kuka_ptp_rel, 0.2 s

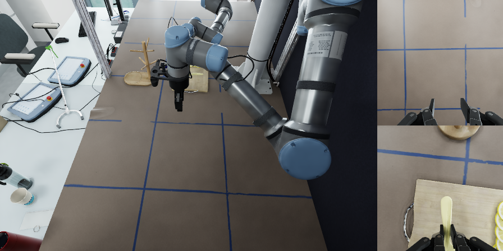R joints 27 -34 78 -94 107 65, 427 40 78, 0 0 -100, 9 -100 0, 17. L joints -76 -95 -129 -61 -134 -20, 436 547 344, 0 0 -100, -2 -100 0, 55. Camera 379 1117 999, 2 -58 -82, -100 -4 0

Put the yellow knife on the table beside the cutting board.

R: PTP_REL {A1 0.46, A2 0.46, A3 1.81, A4 -2.37, A5 0.30, A6 -0.37}
R: GRIP(0.0)
L: GRIP(55.8)
